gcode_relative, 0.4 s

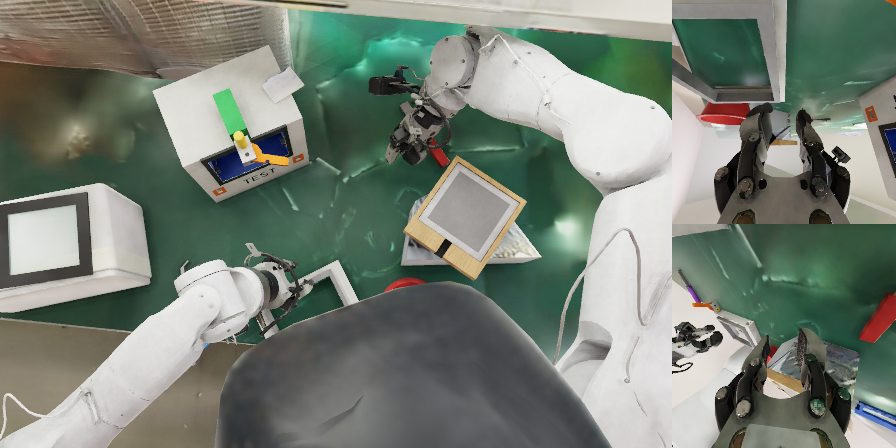R 450 -236 101, -19 47 -86, 6 -87 -49, 37. L 296 28 99, 7 -46 -88, 99 14 1, 30. Camera 179 -8 1038, 19 -7 -98, -34 -94 0

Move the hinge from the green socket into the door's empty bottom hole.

T1 G91 G1 X0.9 Y31.3 Z26.2 A9.8 B-0.9 C-2.7 S36.0
T2 G91 G1 X-10.4 Y-2.7 Z-12.3 A2.0 B0.9 C-0.9 S30.4
